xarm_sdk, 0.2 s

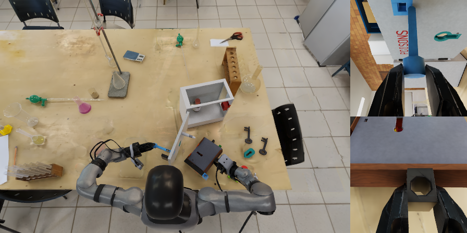R 197 -233 73, 51 53 -68, 75 -65 6, 24. L 247 87 198, 28 -96 -2, 2 2 -100, 22. Camera -12 -25 1024, 44 1 -90, 0 -100 -1
right.set_servo_cartesian([196.9, -232.6, 72.9, 174.8, -47.1, 52.9])
right.set_gripper_position(254)
left.set_servo_cartesian([246.5, 86.9, 197.9, -90.9, 1.3, -163.6])
left.set_gripper_position(232)

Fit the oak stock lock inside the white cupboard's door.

right.set_servo_cartesian([228.2, -236.9, 103.2, 178.6, -33.5, 58.6])
right.set_gripper_position(0)
left.set_servo_cartesian([246.6, 86.9, 197.9, -90.9, 1.3, -163.6])
left.set_gripper_position(104)
